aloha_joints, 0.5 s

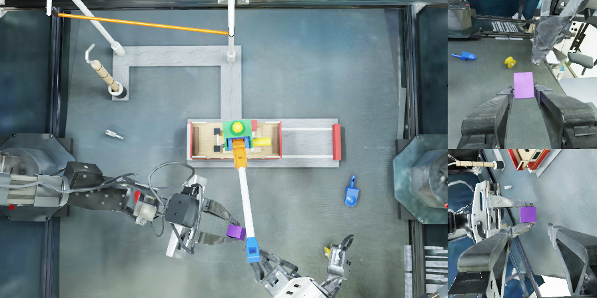R joints 41 11 11 119 -76 14, -131 -40 198, 60 60 -53, -33 -42 -84, 40. L joints -6 2 45 23 -34 -31, -102 0 166, -32 -91 -26, -93 26 24, 20. Camera -3 4 857, 8 2 -100, 1 -100 -2
[-0.105, 0.033, 0.782, 0.407, -0.597, -0.541, 0.35, 0.708, 0.197, 0.197, 2.075, -1.321, 0.250, 0.70]

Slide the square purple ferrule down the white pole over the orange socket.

[-0.105, 0.033, 0.782, 0.407, -0.597, -0.541, 0.00, 0.676, 0.221, 0.166, 2.091, -1.296, 0.234, 0.71]
